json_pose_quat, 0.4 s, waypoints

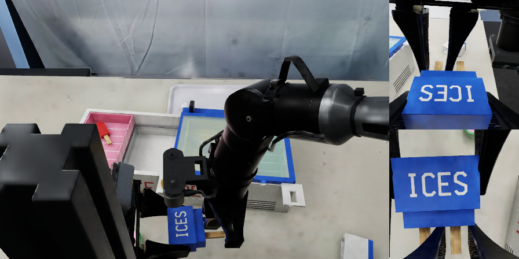R 154 -63 136, 3 22 -98, 99 13 6, 20. L 135 -15 128, 13 -95 -27, -99 -13 -4, 63. Camera -157 -48 592, 75 2 -66, 3 -100 0
{"right": {"position": [0.154, -0.063, 0.136], "rotation": [0.060, -0.653, -0.749, -0.094], "gripper": 0.020}, "left": {"position": [0.135, -0.015, 0.128], "rotation": [0.388, 0.591, -0.535, 0.463], "gripper": 0.063}}

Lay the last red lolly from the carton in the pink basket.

{"right": {"position": [0.151, -0.077, 0.154], "rotation": [0.058, -0.657, -0.747, -0.088], "gripper": 0.021}, "left": {"position": [0.135, -0.014, 0.128], "rotation": [0.387, 0.592, -0.532, 0.466], "gripper": 0.023}}
